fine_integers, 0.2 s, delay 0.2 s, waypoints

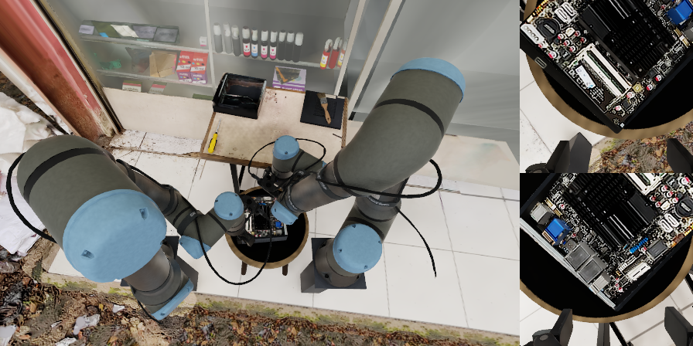R 275 -122 -41, -4 2 -100, 64 77 -1, 87. L 109 30 -41, 4 -4 -100, -64 -77 0, 88. Camera -173 -46 968, 47 0 -89, 1 -100 1
27496,-12234,-4087,-10544,-29134,-147,8741,10893,2963,-4080,29327,-10659,771,8760

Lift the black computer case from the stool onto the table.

27694,-12135,-4099,-10170,-29216,-278,8730,10686,2711,-4077,29455,-10317,778,8727
